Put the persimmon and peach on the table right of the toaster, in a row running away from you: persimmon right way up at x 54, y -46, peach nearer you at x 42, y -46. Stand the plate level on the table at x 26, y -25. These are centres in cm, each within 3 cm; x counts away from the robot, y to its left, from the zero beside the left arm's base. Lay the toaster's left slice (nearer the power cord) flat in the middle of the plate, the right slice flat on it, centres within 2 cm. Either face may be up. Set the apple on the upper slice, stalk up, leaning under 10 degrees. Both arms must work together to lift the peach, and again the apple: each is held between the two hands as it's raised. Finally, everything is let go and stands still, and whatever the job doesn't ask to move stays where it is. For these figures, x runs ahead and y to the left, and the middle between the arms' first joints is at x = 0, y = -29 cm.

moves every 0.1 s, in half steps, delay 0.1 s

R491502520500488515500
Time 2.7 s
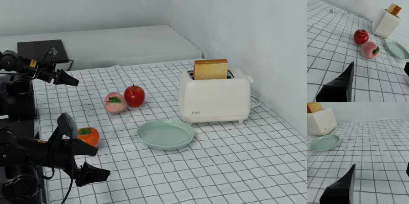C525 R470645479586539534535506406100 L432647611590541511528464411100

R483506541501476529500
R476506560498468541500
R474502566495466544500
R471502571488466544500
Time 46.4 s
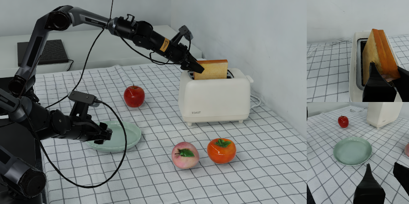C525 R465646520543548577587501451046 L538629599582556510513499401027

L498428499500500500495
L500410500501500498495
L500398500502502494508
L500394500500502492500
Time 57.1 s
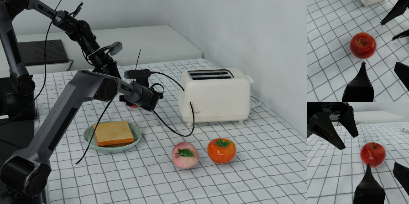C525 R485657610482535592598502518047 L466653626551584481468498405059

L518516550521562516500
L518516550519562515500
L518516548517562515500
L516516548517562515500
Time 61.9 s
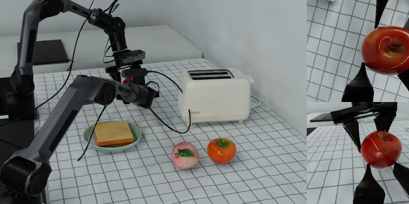C525 R483658617483536592598502518047 L478657633521595475416504446060

R499478498 L502488499
R501482498 L504492499
R501482498 L504492499
R501484498 L504494499
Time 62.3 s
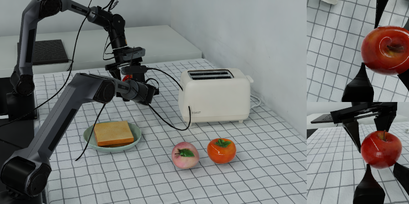C525 R483657617483536592598502518047 L478655632520595475416504446060

R498488499
R498490499
R498492499
R498492501
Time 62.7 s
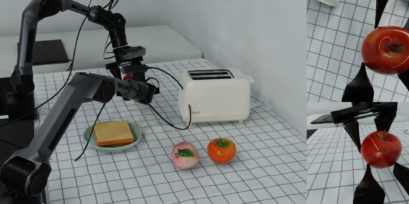C525 R483656616483536592598502518047 L479655632520595475416504447060

R498494501
R498494501
R498496501
R498496501
R498496501
hold
R492498469501502498500 L494500467501502498500
R484498436500504500500 L488500435501504498500
R478500410500506500500 L483498409500506500500
R477502399500508500500 L481498398500506500500
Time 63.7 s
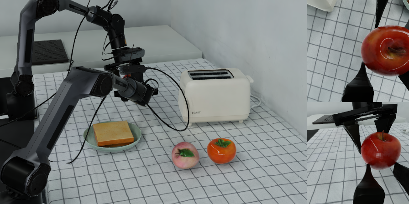C525 R481654610484535592599502516047 L478654626520595474414504449060

R475502396501508498500 L480498394499506498500
R474502394501508498500 L478498393499506498500
R474504394501506498500 L478498393499506498500
R474504394500506500500 L481498392501506498500
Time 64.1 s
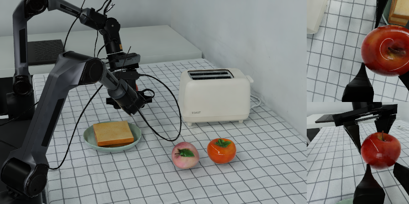C525 R477653592489536593599502511047 L475653608518595473411504454060

R474504394500506500500 L481498392501504498500
R474502394500506500500 L481496392501504498500
R474502394500506500500 L481496392499506498500
R475502392502508501500 L481496392499506498500
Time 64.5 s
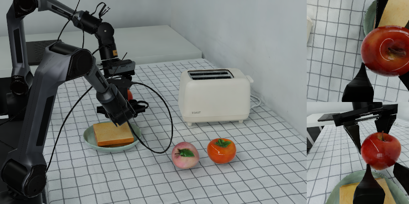C525 R473653573493536593600502507047 L471653590516595473409504458060

R476504394502508499500 L480498394499506498500
R477508399501506498500 L482502396499504498500
R486528428 L491522425
R491546454500502500500 L496542453497500495500
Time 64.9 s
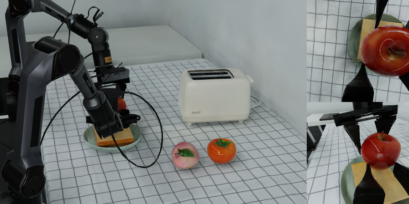C525 R469653556497536593600502502047 L467653572515595473408503462060

R498550477 L502548476
R501548490 L505544487
R502532494 L508528494
R501520496 L508514494
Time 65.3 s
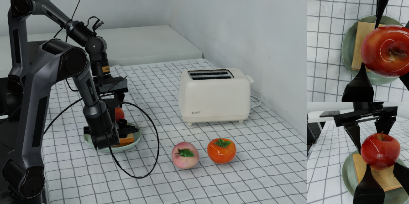C525 R468659553498535593600500502047 L467659569515595472408503462060

R501514496 L506506493
R501512496 L505504495
R499512496 L505504495
R499512496 L505504495
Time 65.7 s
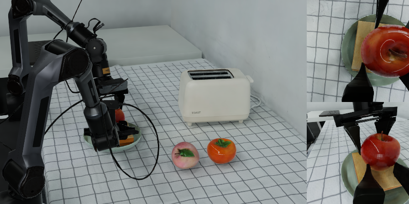C525 R468659553498535594600500502047 L467660569515595472408504462060

R499510496 L505504495
R499508496 L503502495
R499506498 L503500497
R499504498
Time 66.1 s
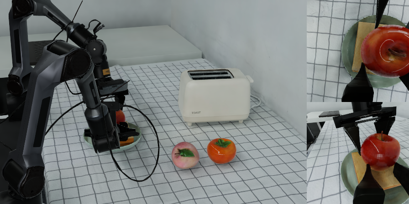C525 R468660552498535594600501501047 L467661568516595472408504462060

R498504499
R498504499
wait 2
R499502496 L498498506
R500502494 L497498510
R501502490500500500509 L496500514500500500504
R503502488500500500509 L497500520502500501505
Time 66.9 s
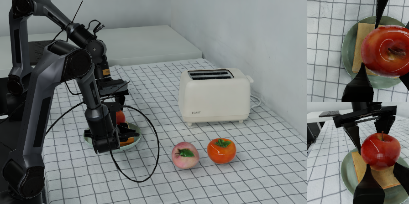C525 R468660552498535594600501502049 L467661568516594471408504462061

R503496472500500500509 L491492535502500501508
R505496456496502501506 L482486551504498501506
R505476443 L476466562
R504452439 L472448567503496505500
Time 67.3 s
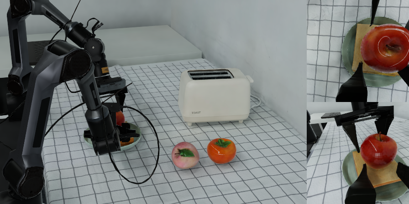C525 R468658549497533594600501503060 L466659569518594469407506464069

R503444443 L471442565505496505500
R504450447494504500500 L474444561505496505500
R502478461491504502500 L485462548506496502500
R505498474491504502500 L494480538506496502500
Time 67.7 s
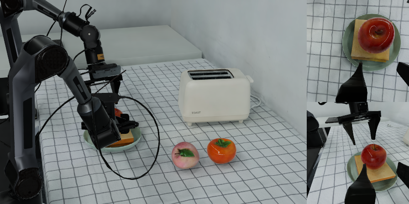C525 R468647542496531595600501504060 L462650575516594468407504464069

R507512483492506500500 L498492531506496502500
R507514487492506500500 L501496529506496502500
R509514488492506498500 L503496530506496500500
R511512488492506500500 L503496530506496500500
